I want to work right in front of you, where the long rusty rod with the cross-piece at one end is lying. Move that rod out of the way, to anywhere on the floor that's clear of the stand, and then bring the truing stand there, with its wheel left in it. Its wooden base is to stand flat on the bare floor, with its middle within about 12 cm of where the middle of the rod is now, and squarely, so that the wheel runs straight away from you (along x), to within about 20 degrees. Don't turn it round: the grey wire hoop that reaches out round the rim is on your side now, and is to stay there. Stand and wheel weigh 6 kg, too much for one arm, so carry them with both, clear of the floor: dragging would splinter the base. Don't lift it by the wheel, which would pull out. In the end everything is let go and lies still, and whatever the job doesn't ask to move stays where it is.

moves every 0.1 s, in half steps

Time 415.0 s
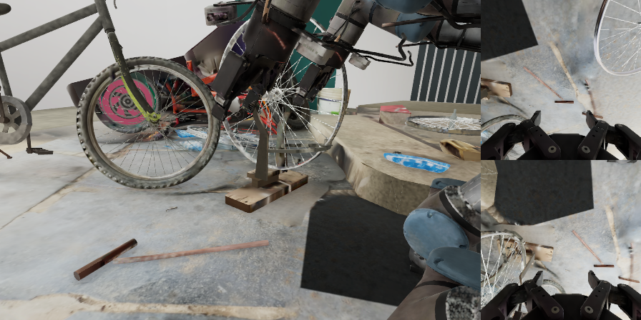C518 R543525450460589523449499414087 L497521377458587526447500415088

L485514510499494496495
L473528520498490494495
L450550537498482487489
L433566551498476482490
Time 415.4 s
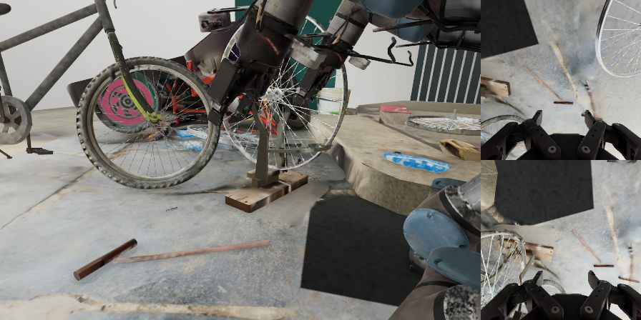C518 R543525450460589523449499414087 L494524379459588524450501413083

L411588566497468478489
L398604577495462474489
L386618585496458472489
L377628590495456470489
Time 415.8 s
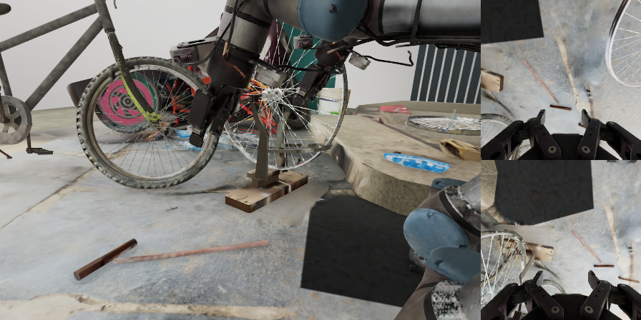C518 R543525450460589523449499414087 L483536388465592517464504407072

L374634592494456468489
L372638594494454468489
L374642592494454468489
L376646591496454469489
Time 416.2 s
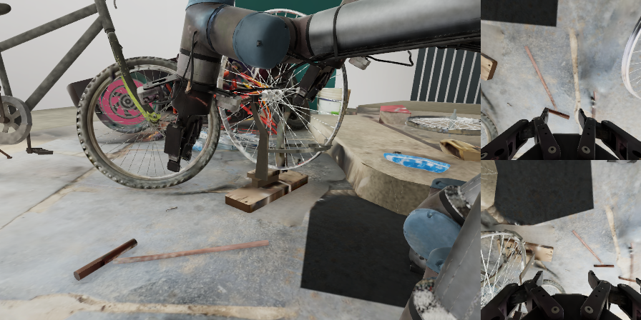C518 R543525450460589523449499414087 L470550398474596510480505402062

L379650592496456469489
L380652591495456470489
L384658589495458470492
L386662585496458472493
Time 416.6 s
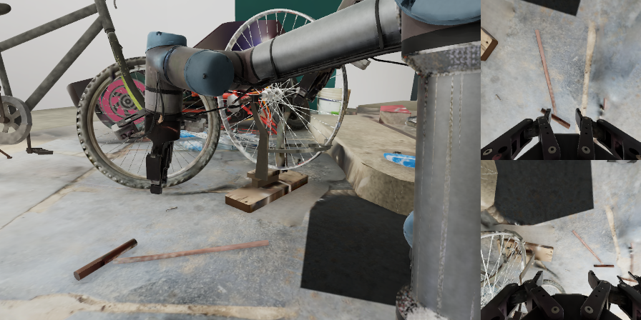C518 R543525450460589523449499414087 L454569411486599504501504400051

L399662576495462474500
L408660568496466476500
L425648554497472481500
L440636544497478485500
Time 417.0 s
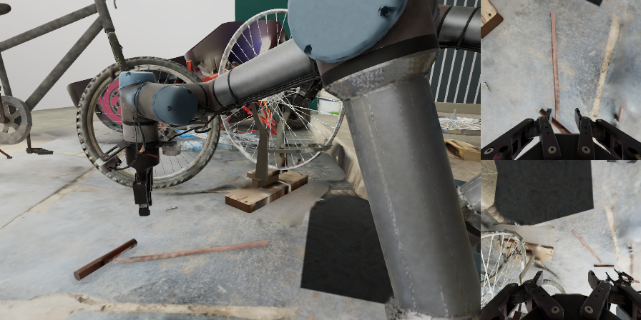C518 R543525450460589523449499414087 L444586418495600501514502401048

L458614530498484489500
L473596520498490494500
L483566511499494496500
L490542507
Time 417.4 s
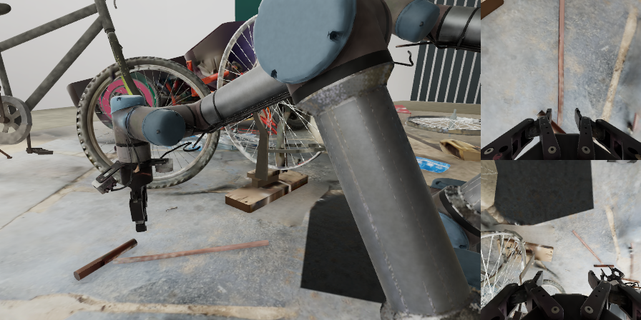C518 R543525450460589523449499414087 L439599422499600500520500402048

L495524503
L497512502
L498506501
L497504499
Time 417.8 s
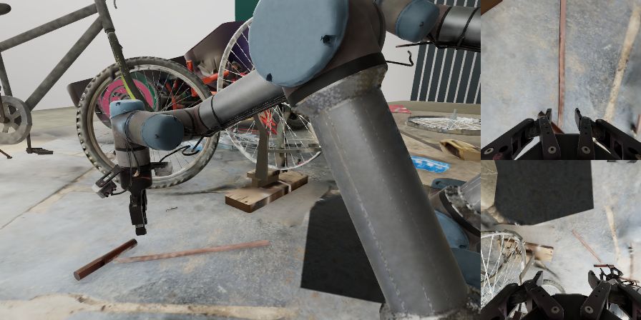C518 R543525450460589523449499414087 L438602422500600500521500402048

hold
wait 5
L503514501
L504530502
L505558504
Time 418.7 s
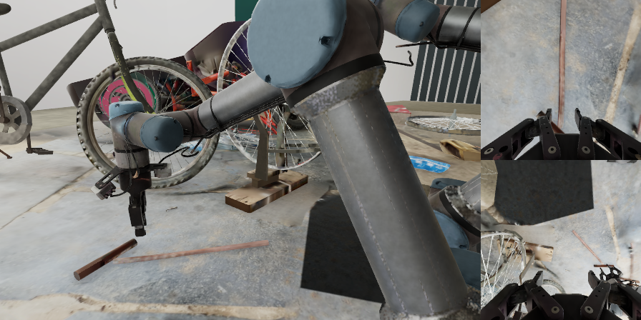C518 R543525450460589523449499414087 L438603422500600500521500402048

L506582506
L506596506
L506602506
L505594504
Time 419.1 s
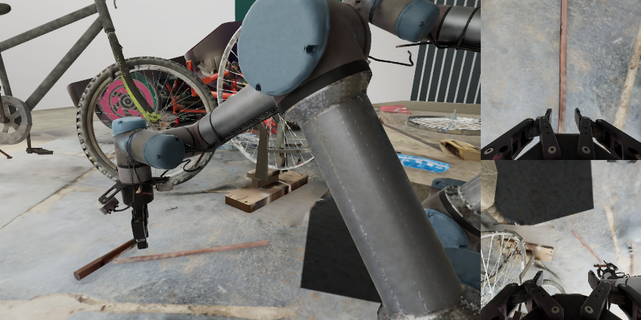C518 R543525450460589523449499414087 L438614423500600500521500402048

L504582502
L504564502500500500489
L503548501500500500489
L503532501500500500478
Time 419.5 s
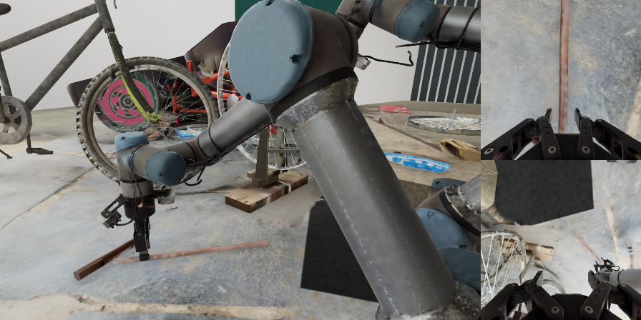C518 R543525450460589523449499414087 L438622423500600500521500402043

L503520501500500500478
L503510501500500500488
L503506501500500500489
L503504501
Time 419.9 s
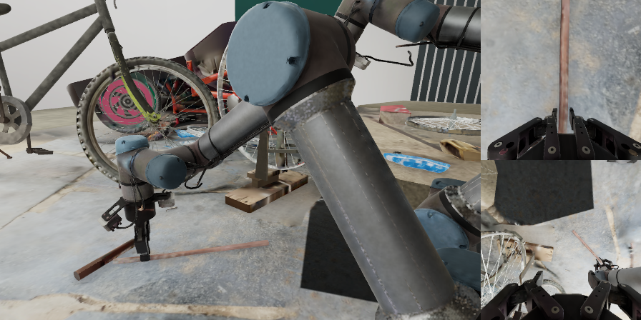C518 R543525450460589523449499414087 L438623423500600500522501402026

L503502501
L503502501
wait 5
L500500500500500500488
L500498500500500500488
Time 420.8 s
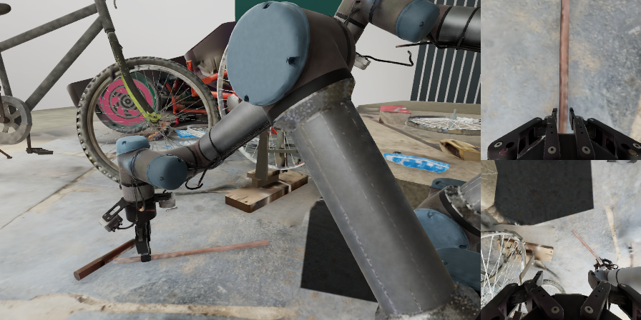C518 R543525450460589523449499414087 L439624423500600500521500402026

L500498500500500500474
L500498500500500500474
L499496498500500500485
L499494498500500500485
L499486498500500500485
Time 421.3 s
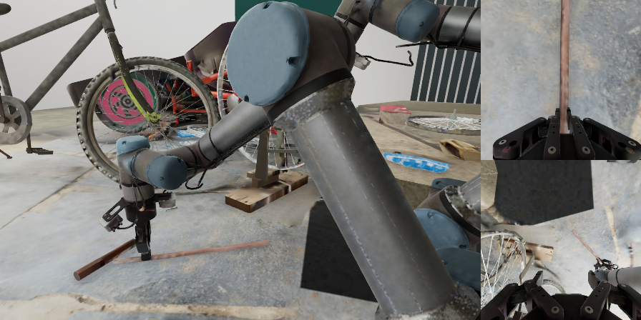C518 R543525450460589523449499414087 L439624423500600500521500402015

L499478498
L500458500
L497440502
L497428502
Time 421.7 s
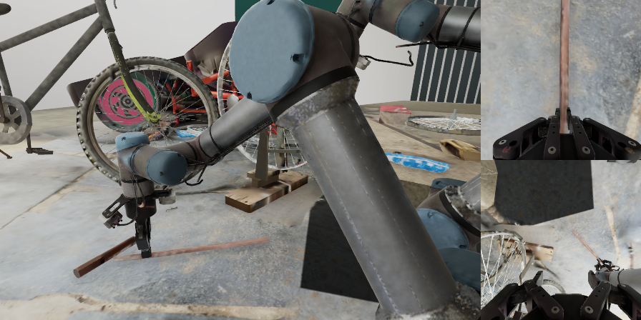C518 R543525450460589523449499414087 L439620423500600500521500402015

L497424502
L497432502
L497442502
L497458502
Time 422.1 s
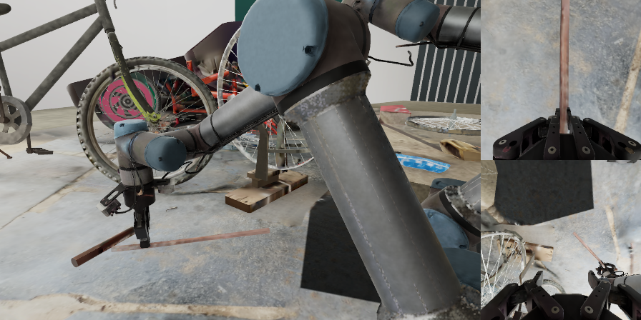C518 R543525450460589523449499414087 L439613423500600500521500402015

L497470502
L497480502
L497486502
L497490502
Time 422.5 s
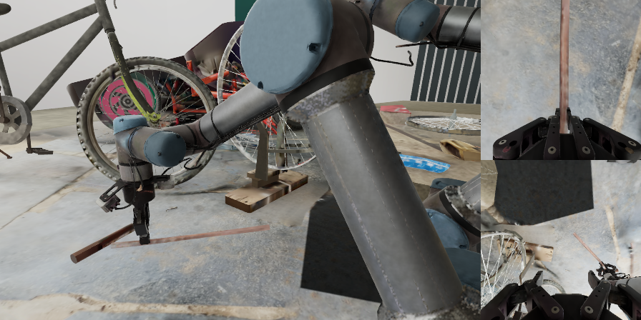C518 R543525450460589523449499414087 L439611423500600500521500402015

L497492502
L497494502
L498496501
hold
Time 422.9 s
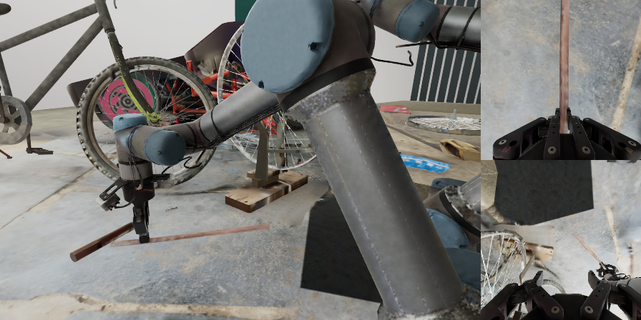C518 R543525450460589523449499414087 L439610423500600500521500402015

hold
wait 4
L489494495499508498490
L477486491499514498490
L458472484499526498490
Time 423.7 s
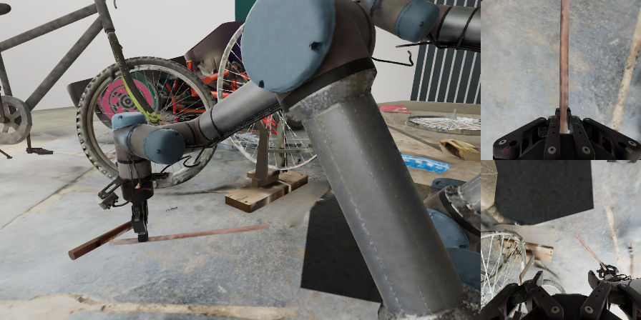C518 R543525450460589523449499414087 L438609423500600501519501402014

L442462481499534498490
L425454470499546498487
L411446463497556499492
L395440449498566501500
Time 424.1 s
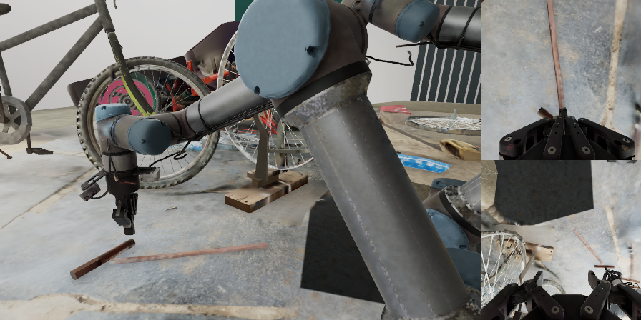C518 R543525450460589523449499414087 L429603420500600501501501400000

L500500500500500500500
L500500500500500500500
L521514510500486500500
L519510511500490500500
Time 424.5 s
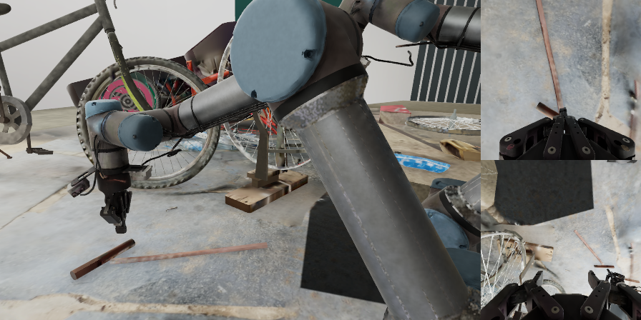C518 R543525450460589523449499414087 L427601419499600500496500400000

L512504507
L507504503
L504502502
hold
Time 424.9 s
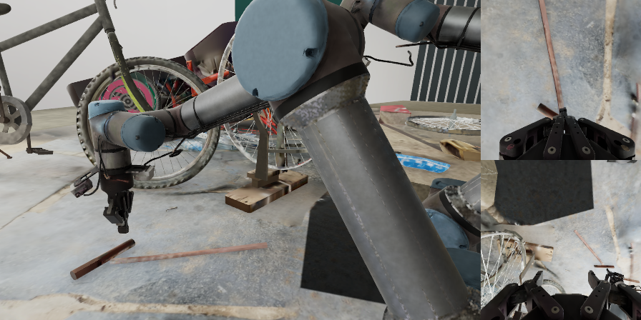C518 R543525450460589523449499414087 L428602419499600500498500400000

hold
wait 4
L508502502500494500540
L518504505499488498540
L532512508499480498540
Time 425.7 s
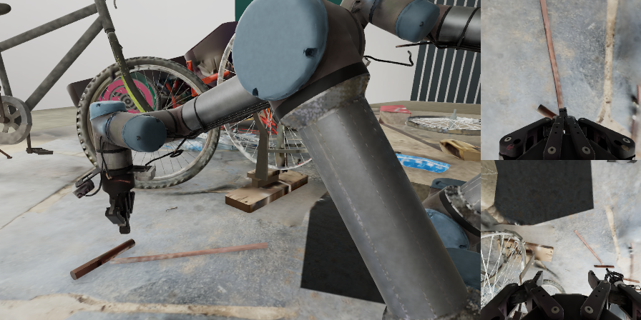C518 R543525450460589523449499414087 L428602419500600500499500400001

L540518514500472500540
L545542514500470500534
L546564515500470500520
L539580512500474500508
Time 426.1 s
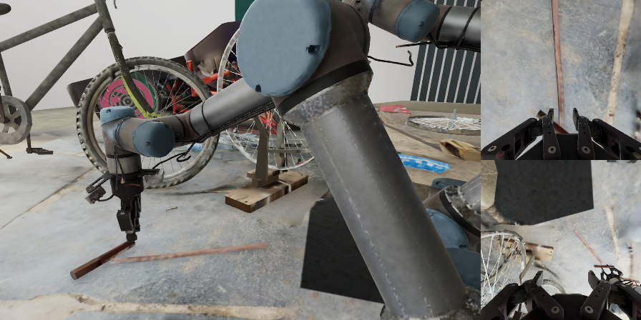C518 R543525450460589523449499414087 L434606421500600500511500401044

L531590511500480500508
L522588507500486500500
L512586504500492500500
L507576503500496500496
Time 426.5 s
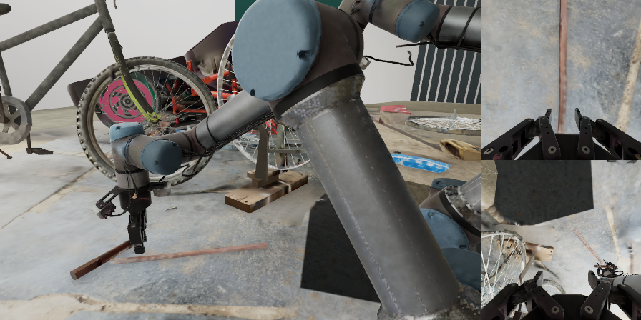C518 R543525450460589523449499414087 L436615422500600500518500402049

L503570501
L503556501500500500489
L502544499500500500489
L500530500500500500482
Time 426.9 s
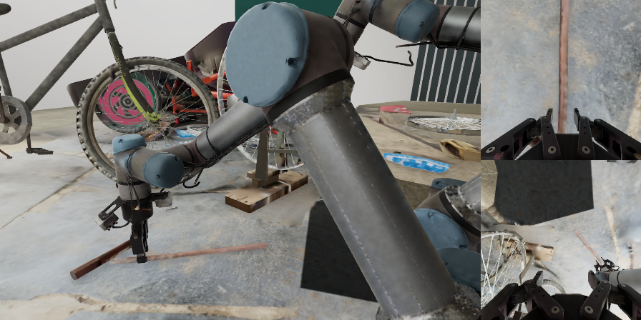C518 R543525450460589523449499414087 L437623422500600500518500402041

L500520500500500500482
L500512500500500500488
L500508500500500500489
L500506500
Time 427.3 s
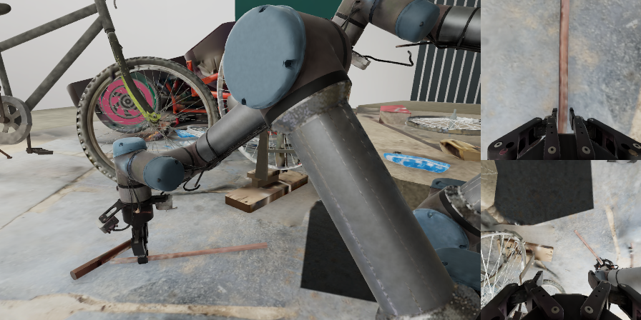C518 R543525450460589523449499414087 L437625422500600500518500402026

L500504500
hold
hold
hold
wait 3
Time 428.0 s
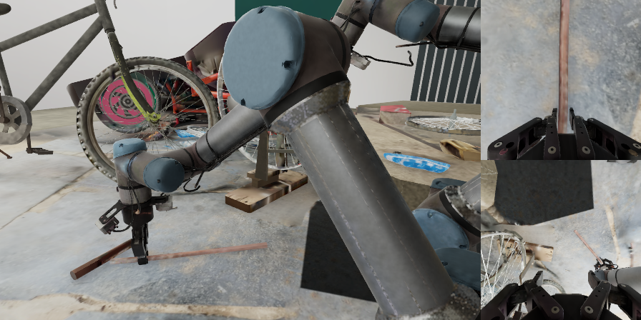C518 R543525450460589523449499414087 L437625422500600500518500402026

L500500500500500500488
L500498500500500500488
L500498500500500500474
L500498500500500500474
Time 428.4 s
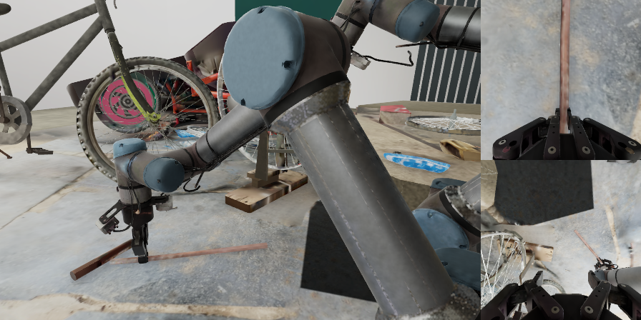C518 R543525450460589523449499414087 L437625422500600500518500402016

L500496500500500500485
L500496500500500500485
L500486500500500500485
L500478500
L500458500
L497438502
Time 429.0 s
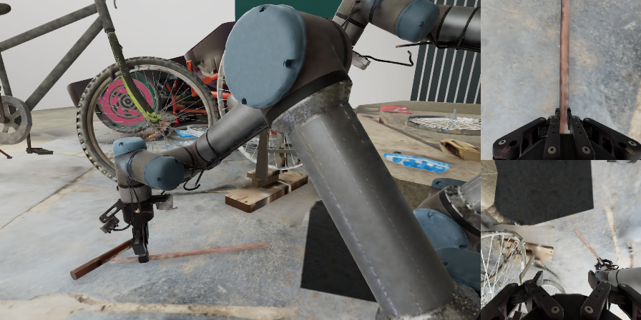C518 R543525450460589523449499414087 L437624422501600499518499402016

L497428502
L497422502
L497432502
L497442502
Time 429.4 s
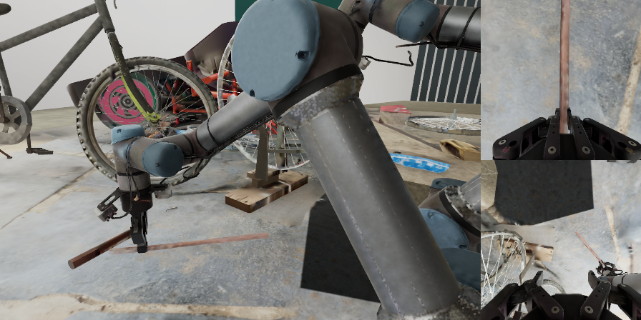C518 R543525450460589523449499414087 L437616422500600499518499402016

L497458502
L497470502
L497480502
L497486502
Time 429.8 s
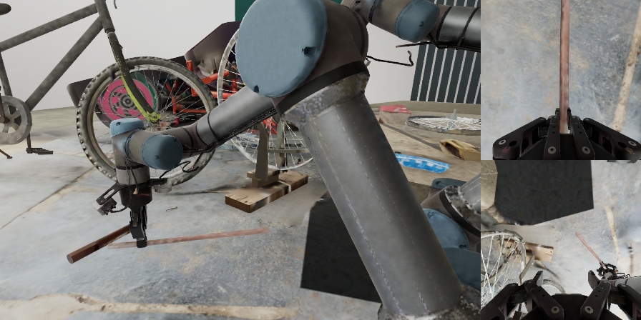C518 R543525450460589523449499414087 L437613422500600499518499402016

L497490502
L497492502
L497492502
L497494502
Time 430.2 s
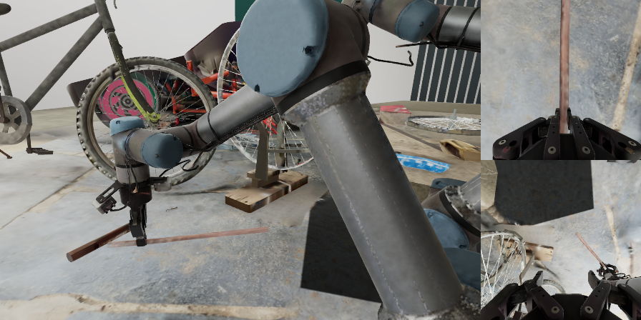C518 R543525450460589523449499414087 L437612422500600500518500402016

hold
hold
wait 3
L489494495499506498490
L478486493499512498490
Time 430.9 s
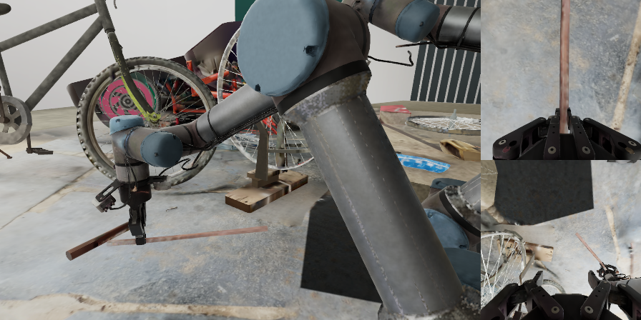C518 R543525450460589523449499414087 L437611422500600500518500402016

L460474486499524498490
L445466479499534498490
L427454469500546500490
L413446462500556500490
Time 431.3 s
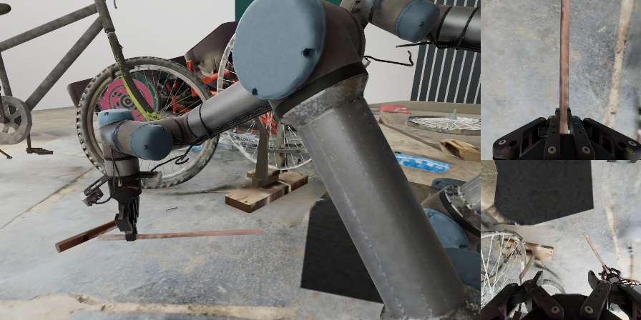C518 R543525450460589523449499414087 L432607421500600500508500400016

L398438450500566500490
L386436439499574498490
L379438426499580498490
L377440416499584498490
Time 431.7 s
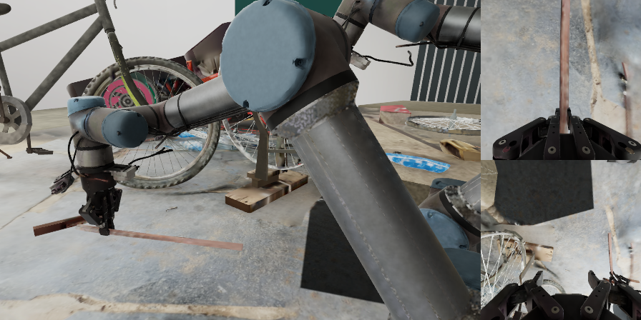C518 R543525450460589523449499414087 L417598414500600500476500403016

L380448404499586498490
L381456396500586500490
L388468385500586500490
L391478375500586500490
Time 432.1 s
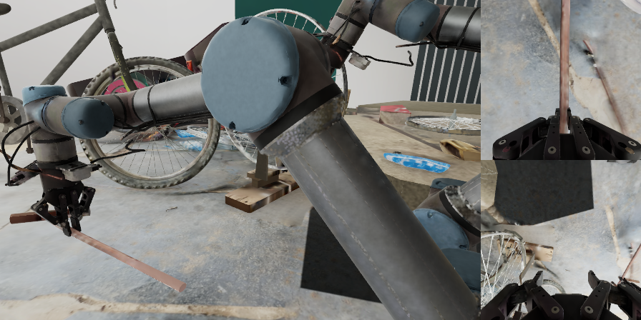C518 R543525450460589523449499414087 L404592404500600500447500415016

L396490360500588500490
L400500348499588498490
L407514336499584498490
L413524325499582498490
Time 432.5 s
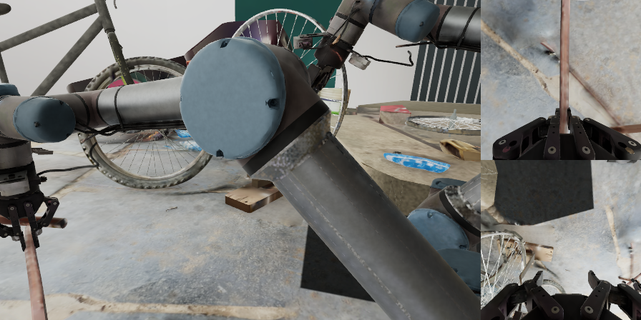C518 R543525450460589523449499414087 L390591385500600500418500443016

L428540318499572498490
L441552312499566498490
L459568311500552500490
L475580313500542500490
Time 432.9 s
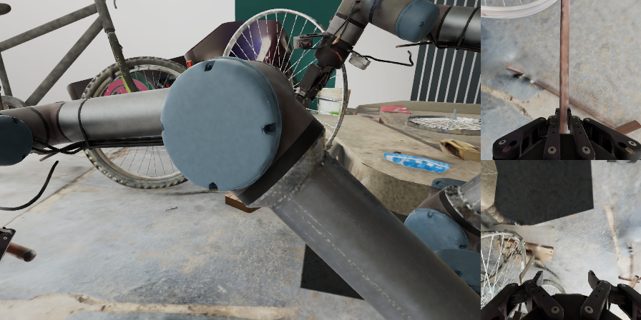C518 R543525450460589523449499414087 L383596363500600500405500468016

L489596323500530500490
L500610332499522498490
L503616359499516498490
L506620381499512498490
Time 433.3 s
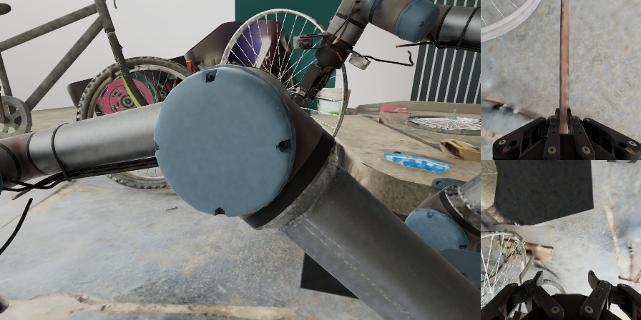C518 R543525450460589523449499414087 L381605345500600500402500478016

L506614415499508498490
L505608439502506499490
L505590461
L503574476
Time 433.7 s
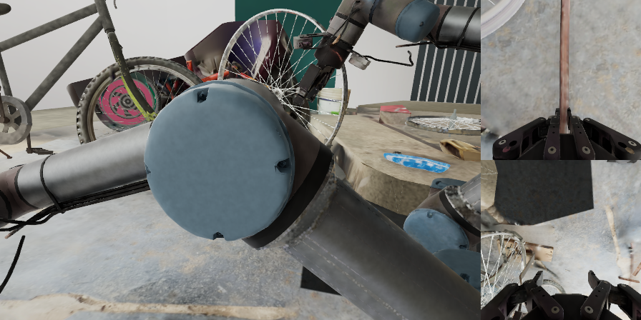C518 R543525450460589523449499414087 L382619334500600500402500482016

L504554488
L503538493
L502524496
L503516498
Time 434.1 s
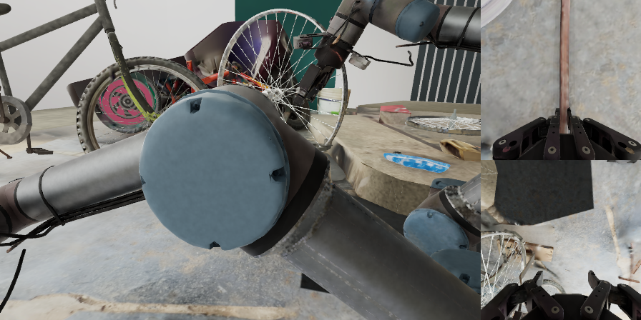C518 R543525450460589523449499414087 L382623333500600500402500482016

L503512498
L504510499
L503508501
L503506501
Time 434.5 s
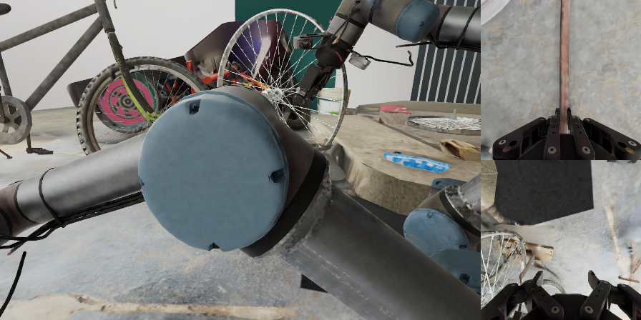C518 R543525450460589523449499414087 L382624333500600500402500482016

hold
hold
hold
hold
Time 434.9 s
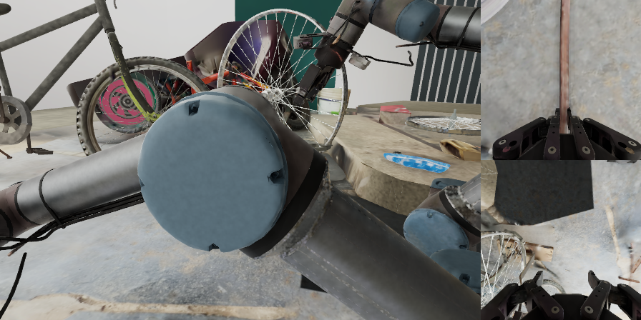C518 R543525450460589523449499414087 L382625333500600500402500482016

R511488505499502498500 L500498500500500500520
R518476510498504497500 L500498500500500500520
R538454518496508493493 L500484500500500500533
R555434526494510492493 L501468502500500500533
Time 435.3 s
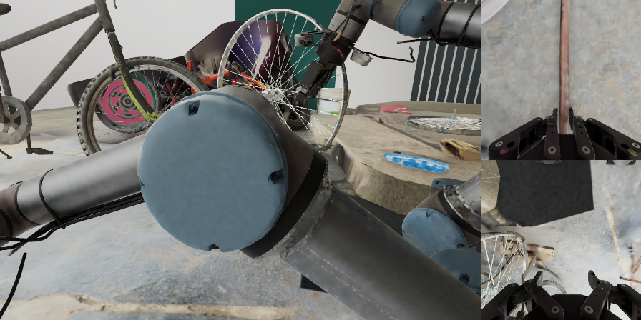C518 R545522451461589523447499415087 L382625333501600500402501482030

R579408536493516486489 L506440508501502502524
R599390545492522484489 L510412515501504504513
R619372553490530481490 L524384532504506507500
R634362562490536478493 L539366548507510510500
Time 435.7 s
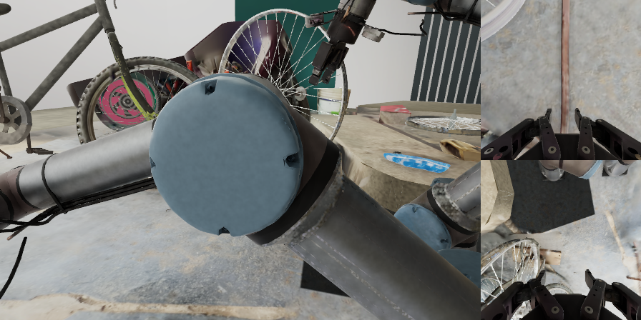C518 R556510457469592523440500420077 L384616335499600501401499483048

R645358572489542476492 L559354571512514514500
R654358578491548475493 L576348589514516517500
R658366595491556475492 L590350608516520521500
R659374606490560478493 L601356620518522524500
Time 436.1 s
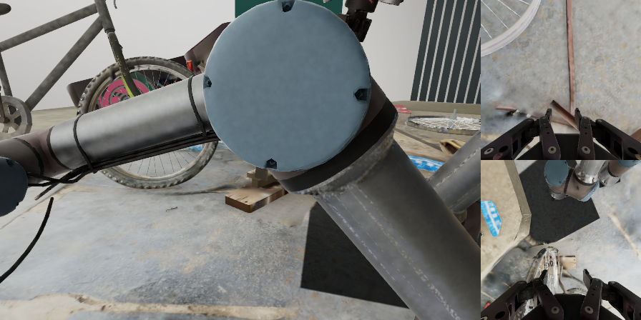C518 R574493466483596524426504433070 L392598344493600507401494489048

R653394631491568482491 L610366631519524526500
R649412651490572488493 L616374637520524527500
R629448674491578501492 L622384642521526529500
R615478693493580512493 L625390645523526528500
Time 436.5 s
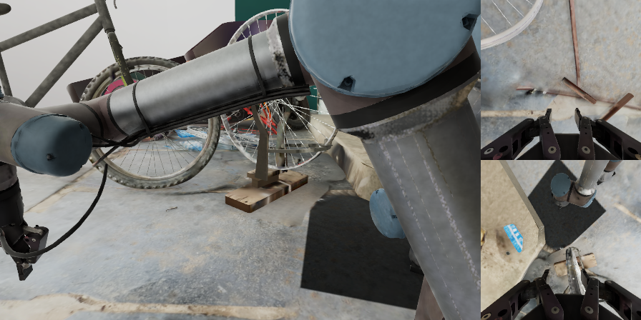C518 R591482484495597523410506457063 L405583361483597516401484498048

R581520703494578528492 L627398649524528530500
R555552711498576540493 L631402651524528530500
R521582706500570555491 L632406653524528530500
R493604701501566567493 L632408653525528531500
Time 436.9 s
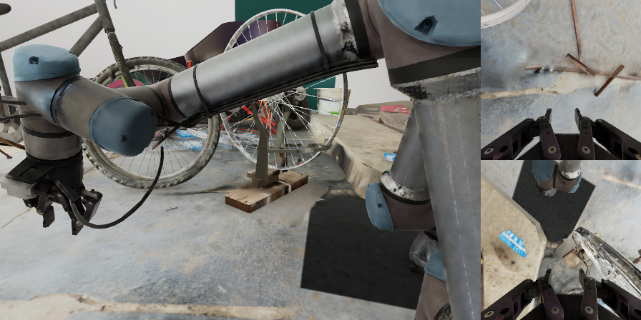C518 R598487508488596524401491487056 L420571379474593528404471507048

R468616688503560577491 L633410652525528531500
R453622679505556583493 L633410652525528531500
R441618666507552587495 L636412652525528531500
R436614654509548590500 L636412652525528531500
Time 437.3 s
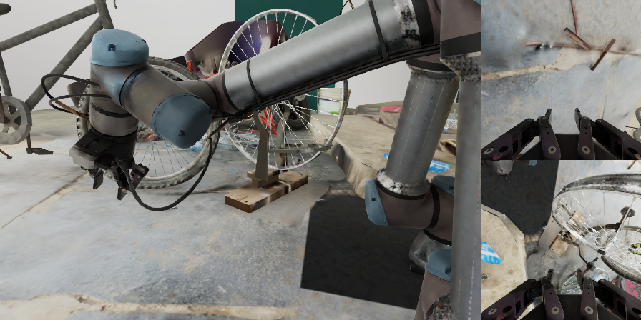C518 R593501531464588532409459510048 L436561397467585541410458514048

R434602637511542589500 L636412652525530531500
R436592621511538589500 L638412651526530533500
R438578598510532584500 L638414651526530533500
R443568581511528582500 L640414650526530533500
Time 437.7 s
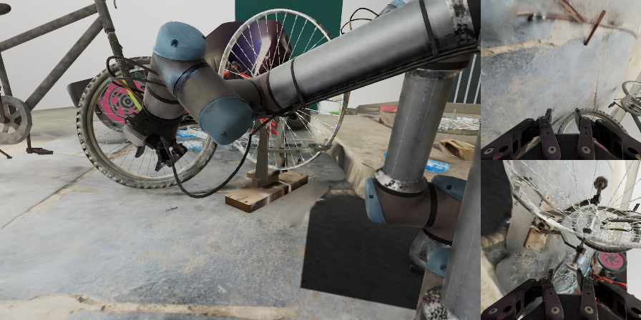C518 R585512546441568544433429521048 L452551416462575554419445520048

R448556559511522574500 L641416649526530533500
R452546544510518570500 L641416649528530535500
R457538526510514563500 L643416648528532535500
R461530514509510557500 L645418647529532536500
